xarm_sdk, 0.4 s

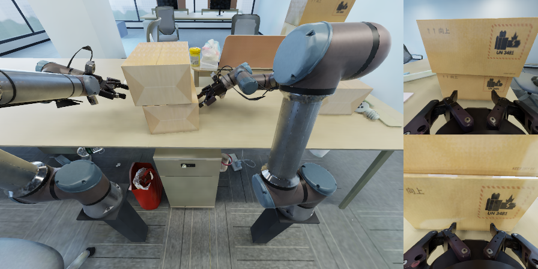R 477 13 48, -12 82 -56, 99 14 0, 87. L 392 352 151, 17 -89 -41, -98 -19 1, 88. Camera -278 -18 514, 72 1 -69, 1 -100 0
right.set_servo_cartesian([477.4, 13.1, 48.4, -179.8, -56.1, 98.1])
right.set_gripper_position(845)
left.set_servo_cartesian([392.1, 351.9, 150.7, 179.3, -65.6, -78.5])
left.set_gripper_position(850)

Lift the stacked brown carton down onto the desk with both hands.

right.set_servo_cartesian([475.0, 22.3, 25.9, -179.7, -55.3, 98.5])
right.set_gripper_position(850)
left.set_servo_cartesian([392.2, 351.6, 150.9, 179.3, -65.5, -78.5])
